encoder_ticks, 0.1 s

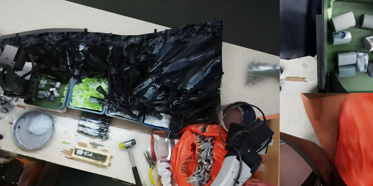R joints -34 146 136 -50 7 55, 497 -590 99, 36 -39 -85, -93 -6 -36, 14. L joints -2 143 130 -76 5 -10, 488 197 56, 2 -9 -100, 14 -99 10, 3. Camera 348 -131 890, 27 -8 -96, 19 -97 13
1662,3704,3601,1481,2133,2678,14,2026,3676,3531,1185,2108,1934,3

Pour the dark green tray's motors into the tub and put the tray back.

1649,3604,3578,1497,2113,2669,8,2021,3569,3382,1257,2107,1943,0
